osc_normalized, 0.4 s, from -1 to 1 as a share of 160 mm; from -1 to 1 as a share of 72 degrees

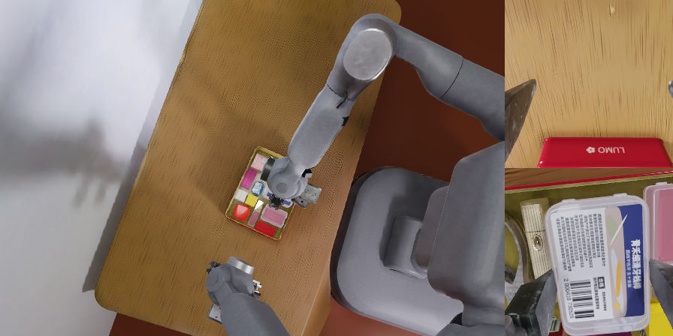R 417 2 58, 1 0 -100, 9 100 0, 61. L 465 267 119, 0 0 -100, 99 -11 0, 87. Camera 445 180 1448, 5 -16 -99, -95 -31 0

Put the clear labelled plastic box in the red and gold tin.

[-0.003, 0.001, -0.095, 0.003, 0.003, -0.004, -0.14, 0.000, 0.000, 0.000, 0.000, 0.000, 0.000, -1.00]
